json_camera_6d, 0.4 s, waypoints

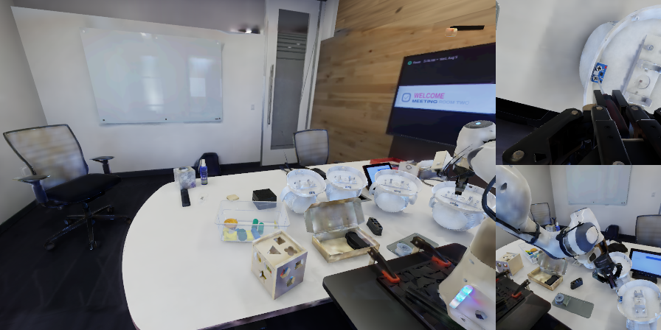R 966 120 916, 33 79 51, 66 -58 48, 14. Camera 655, 3 -94 -35
{"arm": {"position": [0.966, 0.120, 0.916], "rotation": [-0.680, -0.182, 0.710, 0.657, -0.581, 0.480], "gripper": 0.014}}

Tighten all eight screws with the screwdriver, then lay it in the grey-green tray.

{"arm": {"position": [0.962, 0.112, 0.905], "rotation": [-0.745, -0.102, 0.660, 0.577, -0.595, 0.560], "gripper": 0.000}}
